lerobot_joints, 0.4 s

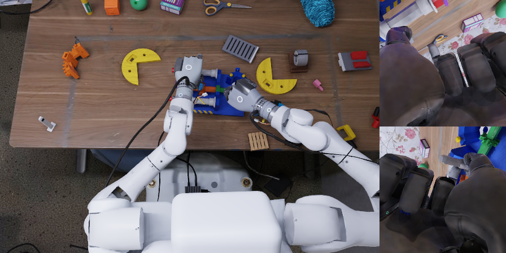R joints -62 -71 -19 -134 -82 14 8, 464 -125 134, 69 -14 -71, -49 -81 -32, 12, tips -53 -158 226, -52 -176 226, -25 -142 130, -7 -151 124, 12 -154 121. L joints 51 21 45 -116 87 37 -24, 553 6 128, 42 -7 -90, 90 17 41, 34, tips -55 143 227, -55 187 228, -20 146 129, -1 148 123, 18 153 118. Camera -14 54 1279, 29 -1 -96, -2 -100 0
{"right_j1.pos": -62.4, "right_j2.pos": -71.2, "right_j3.pos": -19.1, "right_j4.pos": -133.6, "right_j5.pos": -82.2, "right_j6.pos": 13.9, "right_j7.pos": 8.0, "right_grip.pos": 12, "right_thumb_x.pos": -52.6, "right_thumb_y.pos": -157.8, "right_thumb_z.pos": 226.0, "right_index_x.pos": -51.9, "right_index_y.pos": -175.6, "right_index_z.pos": 225.9, "right_middle_x.pos": -25.3, "right_middle_y.pos": -141.9, "right_middle_z.pos": 130.5, "right_ring_x.pos": -7.0, "right_ring_y.pos": -150.5, "right_ring_z.pos": 123.6, "right_little_x.pos": 12.2, "right_little_y.pos": -154.5, "right_little_z.pos": 120.9, "left_j1.pos": 50.9, "left_j2.pos": 21.2, "left_j3.pos": 45.2, "left_j4.pos": -116.1, "left_j5.pos": 86.7, "left_j6.pos": 37.4, "left_j7.pos": -24.3, "left_grip.pos": 36, "left_thumb_x.pos": -54.7, "left_thumb_y.pos": 143.1, "left_thumb_z.pos": 227.3, "left_index_x.pos": -54.9, "left_index_y.pos": 186.8, "left_index_z.pos": 227.5, "left_middle_x.pos": -20.4, "left_middle_y.pos": 145.6, "left_middle_z.pos": 129.1, "left_ring_x.pos": -1.0, "left_ring_y.pos": 148.5, "left_ring_z.pos": 123.3, "left_little_x.pos": 18.1, "left_little_y.pos": 153.2, "left_little_z.pos": 118.4}

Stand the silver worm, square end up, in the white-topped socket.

{"right_j1.pos": -48.5, "right_j2.pos": -69.6, "right_j3.pos": -24.6, "right_j4.pos": -128.7, "right_j5.pos": -92.3, "right_j6.pos": 27.3, "right_j7.pos": 1.6, "right_grip.pos": 0, "right_thumb_x.pos": -52.6, "right_thumb_y.pos": -157.7, "right_thumb_z.pos": 226.0, "right_index_x.pos": -51.9, "right_index_y.pos": -175.7, "right_index_z.pos": 225.9, "right_middle_x.pos": -25.3, "right_middle_y.pos": -141.9, "right_middle_z.pos": 130.5, "right_ring_x.pos": -7.0, "right_ring_y.pos": -150.5, "right_ring_z.pos": 123.6, "right_little_x.pos": 12.2, "right_little_y.pos": -154.5, "right_little_z.pos": 120.9, "left_j1.pos": 50.9, "left_j2.pos": 21.2, "left_j3.pos": 45.2, "left_j4.pos": -116.1, "left_j5.pos": 86.7, "left_j6.pos": 37.4, "left_j7.pos": -24.3, "left_grip.pos": 39, "left_thumb_x.pos": -54.4, "left_thumb_y.pos": 143.7, "left_thumb_z.pos": 227.2, "left_index_x.pos": -54.9, "left_index_y.pos": 186.7, "left_index_z.pos": 227.5, "left_middle_x.pos": -20.4, "left_middle_y.pos": 145.6, "left_middle_z.pos": 129.1, "left_ring_x.pos": -1.0, "left_ring_y.pos": 148.5, "left_ring_z.pos": 123.3, "left_little_x.pos": 18.1, "left_little_y.pos": 153.2, "left_little_z.pos": 118.4}
